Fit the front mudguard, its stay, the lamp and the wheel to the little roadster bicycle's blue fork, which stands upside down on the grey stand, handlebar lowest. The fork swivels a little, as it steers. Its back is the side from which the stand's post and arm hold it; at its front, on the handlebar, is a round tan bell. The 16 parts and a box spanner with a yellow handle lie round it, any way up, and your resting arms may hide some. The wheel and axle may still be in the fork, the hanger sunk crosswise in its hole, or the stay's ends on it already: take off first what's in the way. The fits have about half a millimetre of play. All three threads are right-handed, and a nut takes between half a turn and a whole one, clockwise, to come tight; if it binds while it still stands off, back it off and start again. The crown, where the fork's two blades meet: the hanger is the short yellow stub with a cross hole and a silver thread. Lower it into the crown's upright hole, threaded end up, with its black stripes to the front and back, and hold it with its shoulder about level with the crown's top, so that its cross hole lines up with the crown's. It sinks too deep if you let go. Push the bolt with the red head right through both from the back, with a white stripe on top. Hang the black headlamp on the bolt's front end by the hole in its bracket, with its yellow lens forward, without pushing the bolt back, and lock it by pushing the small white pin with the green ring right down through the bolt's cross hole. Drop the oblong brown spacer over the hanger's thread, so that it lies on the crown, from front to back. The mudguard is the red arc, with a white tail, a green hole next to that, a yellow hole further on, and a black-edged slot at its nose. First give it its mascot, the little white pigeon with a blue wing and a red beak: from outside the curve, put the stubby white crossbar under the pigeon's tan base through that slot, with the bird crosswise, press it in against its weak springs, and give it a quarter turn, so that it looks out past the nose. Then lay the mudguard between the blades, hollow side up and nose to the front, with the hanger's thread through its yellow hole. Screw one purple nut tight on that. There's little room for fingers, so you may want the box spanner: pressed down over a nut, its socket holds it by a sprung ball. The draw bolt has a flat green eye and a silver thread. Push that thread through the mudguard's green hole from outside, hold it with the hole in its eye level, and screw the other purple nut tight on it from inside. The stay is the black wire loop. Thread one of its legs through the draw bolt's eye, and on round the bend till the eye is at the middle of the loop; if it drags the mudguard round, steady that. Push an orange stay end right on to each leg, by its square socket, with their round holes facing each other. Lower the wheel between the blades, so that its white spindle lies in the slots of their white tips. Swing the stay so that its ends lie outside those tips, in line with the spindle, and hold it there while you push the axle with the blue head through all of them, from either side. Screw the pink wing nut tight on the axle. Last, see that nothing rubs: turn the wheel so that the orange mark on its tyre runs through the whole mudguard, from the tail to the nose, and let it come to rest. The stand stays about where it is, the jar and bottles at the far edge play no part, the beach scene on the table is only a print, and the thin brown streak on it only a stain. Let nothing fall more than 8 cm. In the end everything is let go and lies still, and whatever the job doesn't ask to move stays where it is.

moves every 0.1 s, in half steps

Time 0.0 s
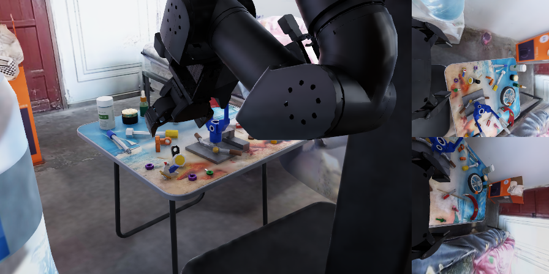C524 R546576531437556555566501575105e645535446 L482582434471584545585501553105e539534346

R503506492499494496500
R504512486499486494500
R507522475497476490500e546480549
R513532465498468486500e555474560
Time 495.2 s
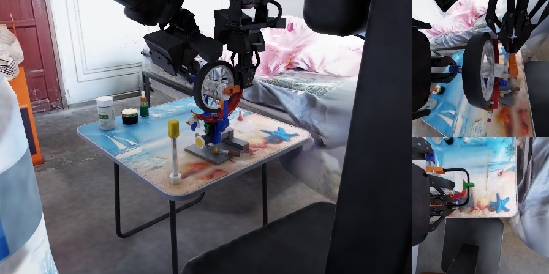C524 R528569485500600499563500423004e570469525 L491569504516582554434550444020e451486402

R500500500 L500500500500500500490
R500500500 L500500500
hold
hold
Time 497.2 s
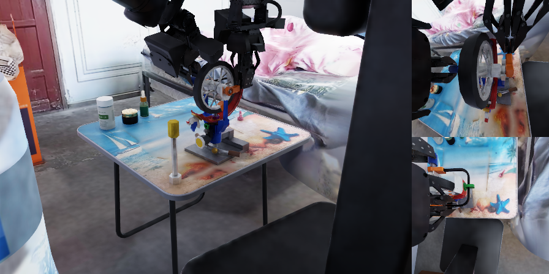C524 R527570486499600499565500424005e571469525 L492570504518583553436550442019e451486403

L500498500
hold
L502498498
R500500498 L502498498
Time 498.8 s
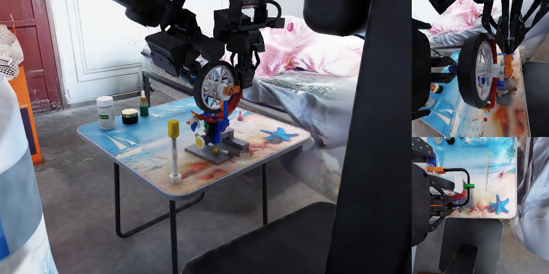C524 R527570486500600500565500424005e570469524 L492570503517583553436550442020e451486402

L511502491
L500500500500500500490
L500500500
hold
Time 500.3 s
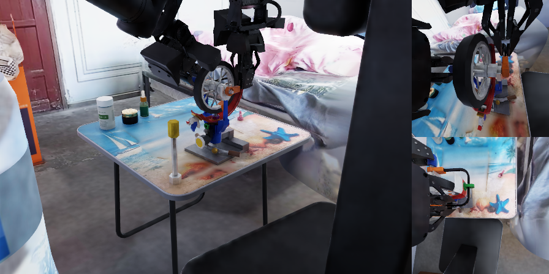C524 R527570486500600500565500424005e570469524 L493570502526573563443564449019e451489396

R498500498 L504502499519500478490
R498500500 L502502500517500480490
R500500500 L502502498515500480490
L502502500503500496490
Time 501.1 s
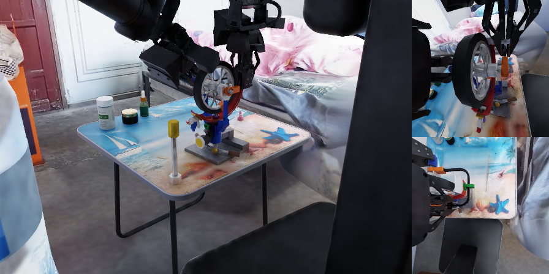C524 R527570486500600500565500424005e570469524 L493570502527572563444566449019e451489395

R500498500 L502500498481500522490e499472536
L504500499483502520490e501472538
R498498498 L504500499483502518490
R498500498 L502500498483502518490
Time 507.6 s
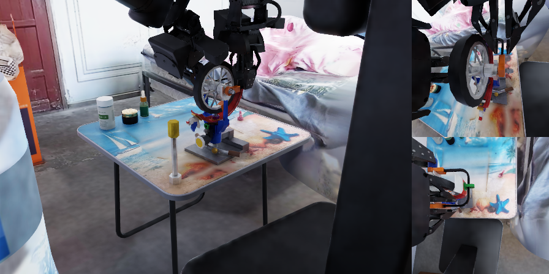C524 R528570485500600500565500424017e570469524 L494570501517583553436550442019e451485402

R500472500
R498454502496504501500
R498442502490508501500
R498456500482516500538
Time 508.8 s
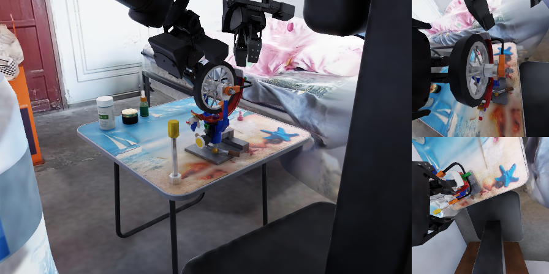C524 R528555483494590456533460414055e591469533 L494570501517583553436550442019e451485402

R497484508472526496500
R496484512472528496500
R494484513472528496500
R496484516473528494500
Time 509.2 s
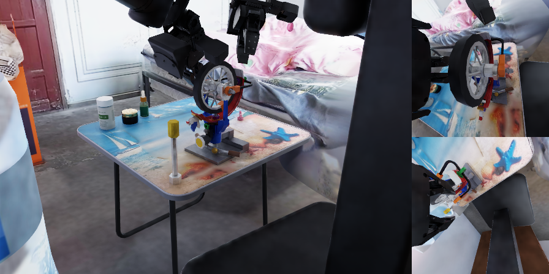C524 R528551484487580441516443420055e598472534 L494570501517583553436550442019e451485402

R494484515473528494500
R491488519474528495500
R493490521474526495500
R493492521475526493500
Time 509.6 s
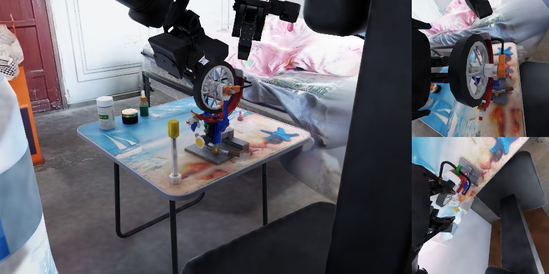C524 R526548487479569431502430429055e602474535 L494570501517583553436550442019e451485402

R493496523475528493500
R491500525473528490500
R491502525473528490500
R490506527475528491500
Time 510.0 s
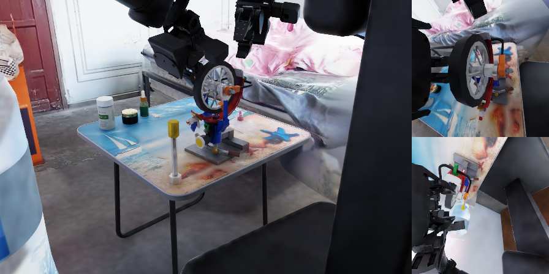C524 R523546491467555423483417447055e605477535 L494570501517583553436550442020e451485402

R492508527475528491500
R492510529475528489500
R490512529475526489500
R492514531475526489500
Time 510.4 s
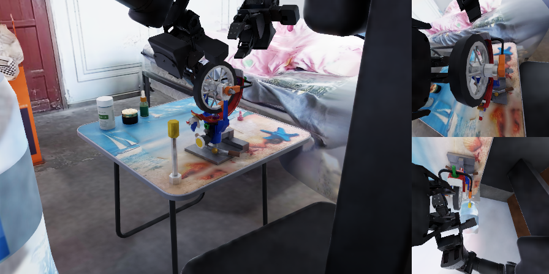C524 R521547496457545422471411464055e606480534 L494570501517583553436550442020e451485402

R494516531475526489500
R495518534475526489500
R495520534475526489500
R497522536476528487500
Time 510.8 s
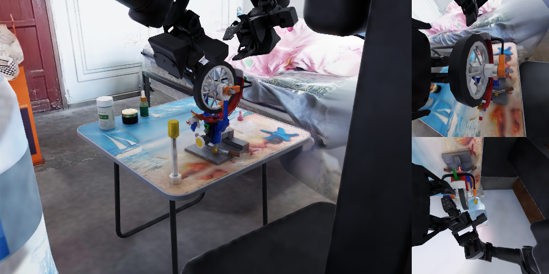C524 R519549503446535424460409487055e605485534 L494570501517583553436550442020e451485402

R501524536476528487500
R503526539476526487500
R503528539476524487500
R503530541476526485500
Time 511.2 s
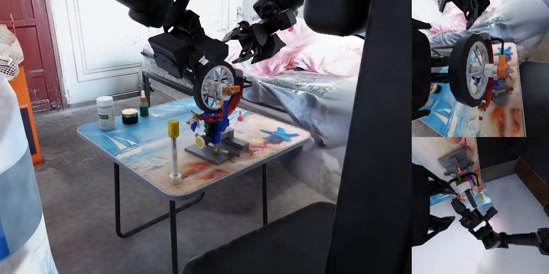C524 R518552512433526431452414515055e604490532 L494570501517583553436550442020e451485402

R505532541476526485500
R509538538476526485500
R507542535478526485500
R512548534478524485500
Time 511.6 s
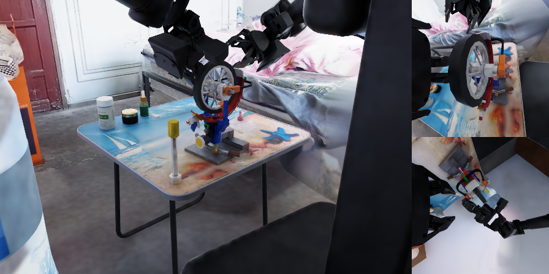C524 R518557519423521440450421536055e604495531 L494570501517583553436550442020e451485402

R512548534476524485500e497552479
R514556532476524485500
R514558530476526487500
R517564526476524485500
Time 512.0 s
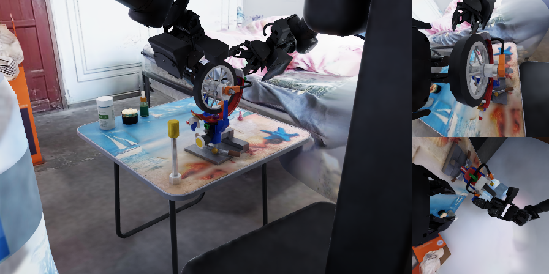C524 R519564527415518451453434558055e603505526 L494570501517583553436550442020e451485402

R517564524476524483500
R519566523476524483500
R519562523476524485500
R523564523476526487500
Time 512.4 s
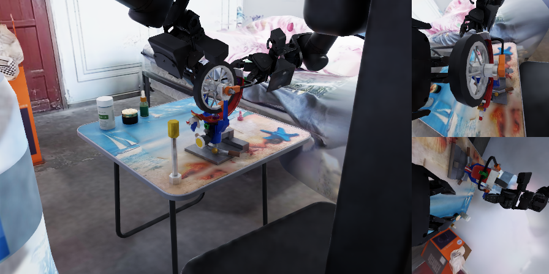C524 R521577534408520465460452578055e606514521 L494570501517583553436550442020e451485402

R521562523476526487500e532536474
R523562521476526487500
R525552528475530491500
R532558520475528489500
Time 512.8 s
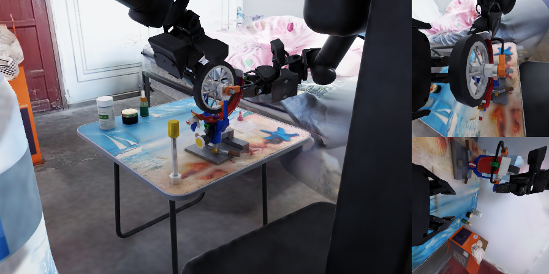C524 R526588540405524480473469591055e611520516 L494570501517583553436550442020e451485402

R536562517476526487500
R538562517476526487500
R536558517478526487500
R523538509487516492500
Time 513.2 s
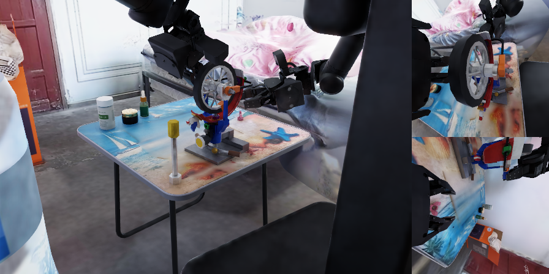C524 R532599543405530492487486598055e615523513 L494570501517583553436550442020e451485402

R519530509489514494500
R517530512489514494500
R517532506489512494500
R514526504491510495500
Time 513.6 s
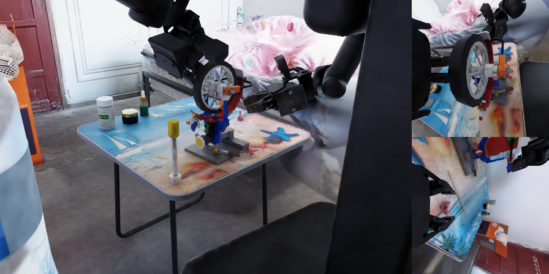C524 R535605546406533498496493600055e616525512 L494570501517583553436550442020e451485402

R510516503495508495500
R508512503494506497500
R509512505494506497500
R509514505494506497500
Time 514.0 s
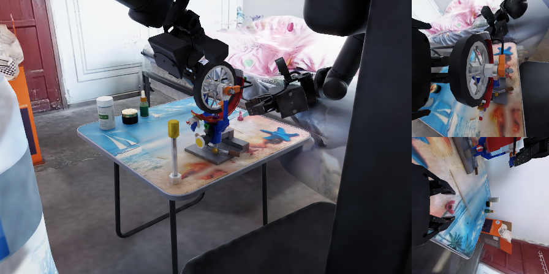C524 R537607547406535501500497600055e617525511 L494570501517583553436550442020e451485402

R508514503496506497500
R508514503496506497500
R506512503496504497500
R504506503
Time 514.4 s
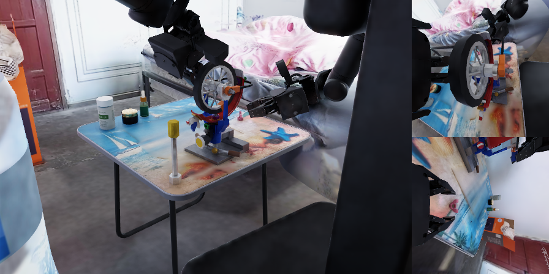C524 R538610547407537503503500600055e617526510 L494570501517583553436550442020e451485402

hold
hold
hold
R486506500
R476508501
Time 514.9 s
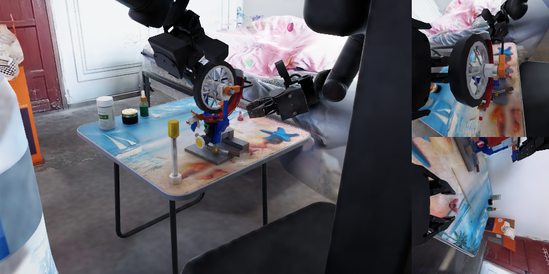C524 R538610548407537503504500600055e616526510 L494570501517583553436550442020e451485402

R474506501
R482506502
R486506502
R486506500
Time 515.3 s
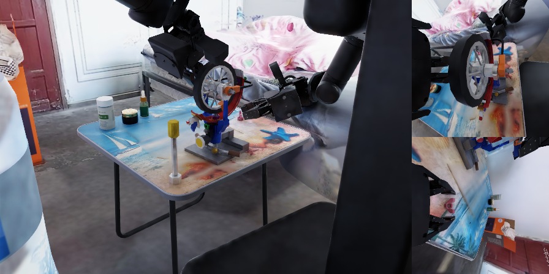C524 R533612548407537503503500600055e611529507 L494570501517583553436550442020e451485402

R486506502
R490504501
R492504501
R490506501
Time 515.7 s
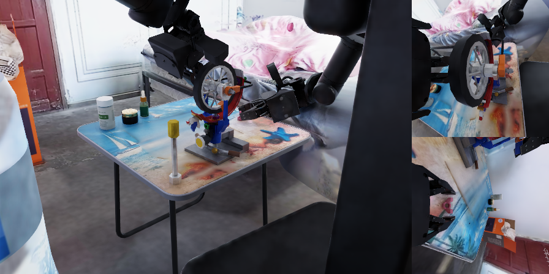C524 R531612548407537503503500600055e609530505 L494570501517583553436550442020e451485402

R492504501
hold
hold
R500500500500500500460
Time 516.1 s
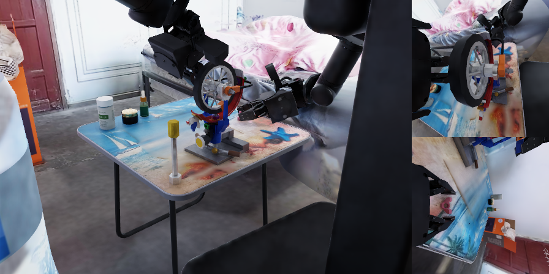C524 R530613548407537503503500600050e607531504 L494570501517583553436550442020e451485402

R500500500500500500460
R500500500500500500460
R500500500500500500460
R500500500500500500460
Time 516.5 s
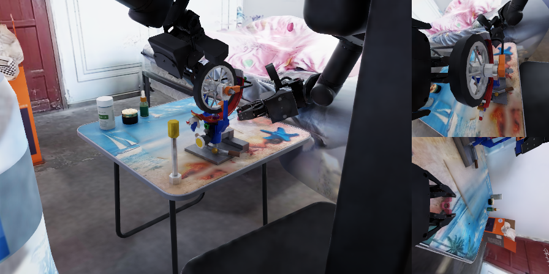C524 R530613548407537503504500600041e607531504 L494570501517583553436550442020e451485402

R500500500500500500460
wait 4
R500488500
R500476500
R506460483498488498490
R507452463497478496490
